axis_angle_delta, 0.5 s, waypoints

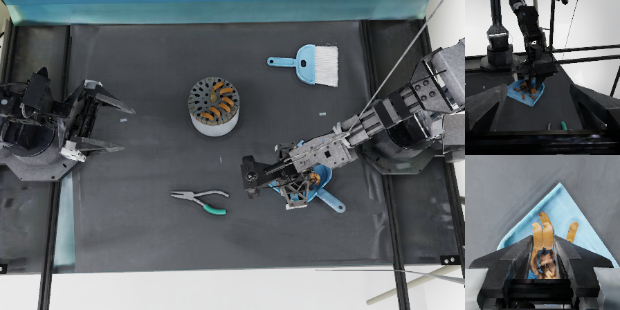R -118 -158 48, 0 2 -100, 99 13 0, 20. L -61 186 296, -21 -98 -3, -98 21 1, 67. Camera -319 -11 993, 28 -2 -96, -2 -100 1

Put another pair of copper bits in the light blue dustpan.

right position: 0.1 -0.2 -0.4; rotation: -0.91 -0.39 -0.17 1.0; gripper: 0.0
left position: 0.0 0.0 0.0
